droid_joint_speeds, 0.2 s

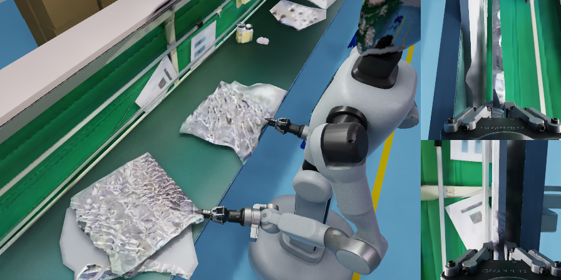R joints -106 71 22 84 103 2 -47, 322 -263 28, 100 9 0, 0 -1 -100, 15. L joints 104 -77 -23 -89 -122 -28 45, 351 367 51, 91 42 0, 0 0 100, 15. Camera 47 786 1119, 32 -55 -77, -86 -50 0

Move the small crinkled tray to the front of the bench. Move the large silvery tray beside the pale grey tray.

[0.05, 0.12, -0.12, 0.03, -0.10, 0.11, 0.09, 1.00, -0.09, 0.05, -0.02, 0.05, -0.17, -0.07, -0.04, 1.00]
